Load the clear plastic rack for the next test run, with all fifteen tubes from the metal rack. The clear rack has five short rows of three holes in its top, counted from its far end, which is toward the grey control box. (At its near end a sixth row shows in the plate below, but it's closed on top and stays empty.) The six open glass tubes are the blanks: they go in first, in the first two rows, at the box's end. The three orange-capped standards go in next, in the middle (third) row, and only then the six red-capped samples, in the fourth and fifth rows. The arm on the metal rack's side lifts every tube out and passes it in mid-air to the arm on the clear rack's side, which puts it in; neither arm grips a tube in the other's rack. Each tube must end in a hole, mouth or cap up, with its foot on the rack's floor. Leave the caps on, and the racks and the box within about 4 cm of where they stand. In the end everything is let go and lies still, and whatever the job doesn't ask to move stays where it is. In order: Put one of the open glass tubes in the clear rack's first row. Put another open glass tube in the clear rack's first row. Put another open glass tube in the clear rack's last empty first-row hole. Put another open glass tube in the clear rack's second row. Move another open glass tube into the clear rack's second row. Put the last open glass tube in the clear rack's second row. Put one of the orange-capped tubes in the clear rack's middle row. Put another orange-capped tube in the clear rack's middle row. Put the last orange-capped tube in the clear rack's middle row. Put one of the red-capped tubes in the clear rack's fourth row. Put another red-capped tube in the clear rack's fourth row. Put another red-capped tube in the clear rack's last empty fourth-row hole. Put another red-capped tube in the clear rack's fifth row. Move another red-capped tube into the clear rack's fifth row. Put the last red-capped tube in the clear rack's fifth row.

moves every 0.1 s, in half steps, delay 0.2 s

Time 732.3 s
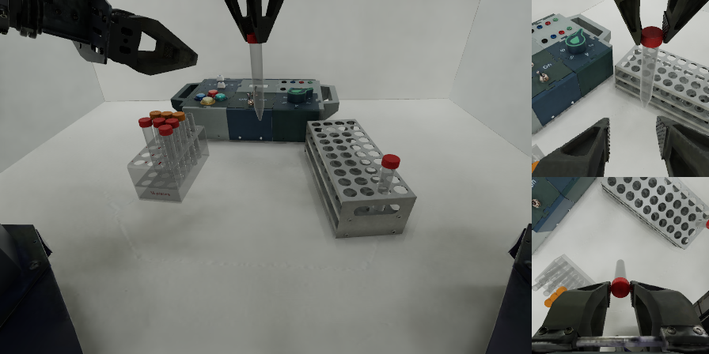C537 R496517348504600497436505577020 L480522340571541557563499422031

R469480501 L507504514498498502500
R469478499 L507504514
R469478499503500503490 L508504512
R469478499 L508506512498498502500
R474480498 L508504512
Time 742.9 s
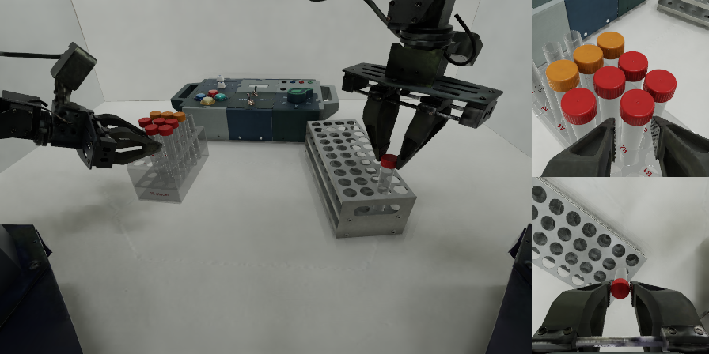C537 R540549322503600498436503577020 L458557349570548553561496421024

R500500500500502500491 L503496505
R493484505502500502490 L495496495500500500500
R486466509505500505490 L484496490498496500500
R486438509505500505490 L475492482
R485414511505500505490 L470488477498498500500
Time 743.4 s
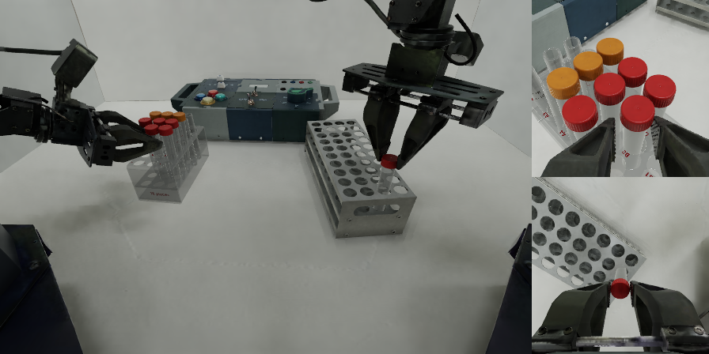C537 R540548322503600498436504577020 L457556350571547553560499420024

R488434509505500505490 L480492479
R490424508503498505490 L488474481
R490406506503498505490 L492452480
R490374506505498503490 L496430481500500500509
R489358504505496503490 L503418480500502498509
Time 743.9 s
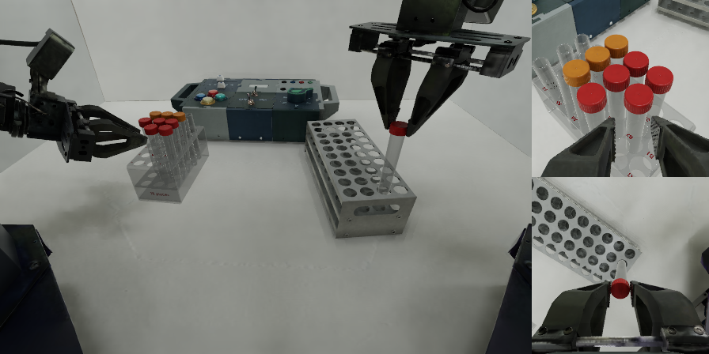C537 R540534323503600498437503578020 L453550347570547553561498421024

R462390516503496503490 L521426478502504498506
R436428526 L534436479
R427458533502496502490 L539448480500504498500
R422472536 L548460480
R417482539 L549472483
